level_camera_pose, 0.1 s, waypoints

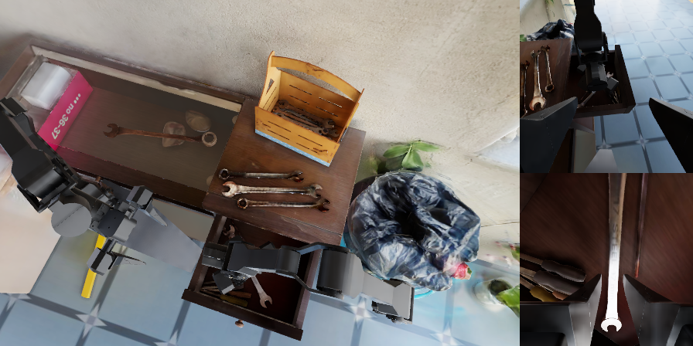R -30 993 84, 2 100 -1, 87 -2 49, 25. L -232 704 117, 70 65 -31, -41 1 -91, 86. Camera 881, 0 93 37, 100 0 0
R492748271502600499587498549025 L442676279570565469459501409086

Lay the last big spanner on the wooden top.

R493753271502600499587499549026 L442676279569565469460500409086
